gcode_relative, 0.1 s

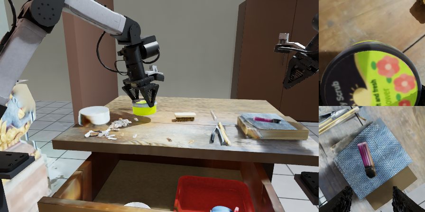R 285 -357 163, 26 41 -87, 84 -55 -1, 43. L 356 90 70, 12 -18 -98, -66 -75 6, 88. Camera -409 -67 287, 95 12 -29, 13 -99 0

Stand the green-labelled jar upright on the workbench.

T1 G91 G1 X0.0 Y0.0 Z0.0 A0.0 B0.0 C0.0 S44.2
T2 G91 G1 X-0.4 Y0.0 Z-0.2 A0.0 B0.0 C0.0 S74.2
